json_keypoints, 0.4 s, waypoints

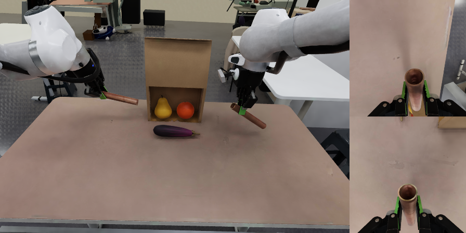R 542 -238 128, -8 4 -100, 100 5 -7, 27. L 598 310 140, 32 -21 -93, 95 -1 33, 27. Camera -64 33 559, 78 -2 -62, 1 -100 4
{"right": {"points": [550.9, -243.0, 247.0, 518.3, -238.8, 129.3, 565.1, -236.5, 125.8]}, "left": {"points": [560.0, 334.5, 250.8, 620.3, 309.5, 147.4, 575.9, 310.0, 132.0]}}

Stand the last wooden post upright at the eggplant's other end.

{"right": {"points": [493.9, -195.2, 261.9, 468.1, -140.3, 157.9, 488.0, -137.3, 156.5]}, "left": {"points": [501.4, 267.1, 281.1, 565.5, 256.1, 179.7, 549.2, 264.6, 170.5]}}
